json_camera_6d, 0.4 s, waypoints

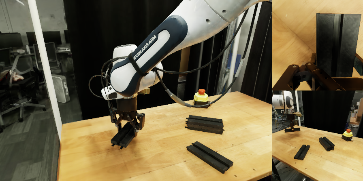R -34 172 704, 1 93 37, 91 14 -38, 64. Camera 480, -3 -93 -35
{"arm": {"position": [-0.034, 0.172, 0.704], "rotation": [0.407, -0.338, 0.849, 0.914, 0.140, -0.382], "gripper": 0.064}}

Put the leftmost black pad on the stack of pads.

{"arm": {"position": [-0.027, 0.164, 0.695], "rotation": [0.411, -0.331, 0.849, 0.911, 0.119, -0.395], "gripper": 0.024}}
